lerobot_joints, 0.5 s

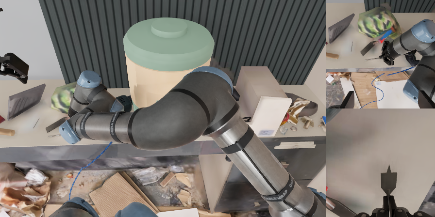R joints -36 -144 -67 -37 105 135, 564 361 23, 1 44 -90, -98 -18 -10, 5. L joints -44 -53 -110 -87 70 41, 371 367 428, 47 -1 -88, 1 -100 2, 88. Camera -109 0 774, 74 -4 -68, -3 -100 3
{"right_j1.pos": -36.1, "right_j2.pos": -144.2, "right_j3.pos": -66.7, "right_j4.pos": -37.2, "right_j5.pos": 104.6, "right_j6.pos": 135.1, "right_grip.pos": 6, "left_j1.pos": -43.9, "left_j2.pos": -53.2, "left_j3.pos": -110.4, "left_j4.pos": -86.7, "left_j5.pos": 69.9, "left_j6.pos": 41.5, "left_grip.pos": 100}

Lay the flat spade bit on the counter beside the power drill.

{"right_j1.pos": -36.0, "right_j2.pos": -144.8, "right_j3.pos": -66.7, "right_j4.pos": -36.4, "right_j5.pos": 104.6, "right_j6.pos": 135.2, "right_grip.pos": 0, "left_j1.pos": -43.9, "left_j2.pos": -53.2, "left_j3.pos": -110.4, "left_j4.pos": -86.7, "left_j5.pos": 69.9, "left_j6.pos": 41.5, "left_grip.pos": 100}
